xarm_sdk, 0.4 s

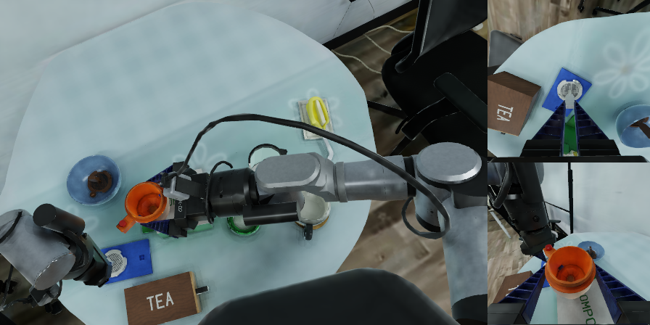R 382 157 179, 20 94 -28, 98 -21 0, 86. L 309 294 54, 0 0 -100, 86 50 0, 18. Camera 148 7 867, 37 -9 -92, -23 -97 0
right.set_servo_cartesian([382.2, 157.2, 179.4, 179.2, -73.8, 78.9])
right.set_gripper_position(708)
left.set_servo_cartesian([309.4, 294.1, 53.6, 179.8, 0.1, 120.2])
left.set_gripper_position(145)

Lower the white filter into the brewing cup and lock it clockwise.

right.set_servo_cartesian([382.3, 157.2, 179.1, 179.6, -73.8, 78.6])
right.set_gripper_position(591)
left.set_servo_cartesian([308.9, 292.9, 114.6, 179.8, 0.1, 120.2])
left.set_gripper_position(29)
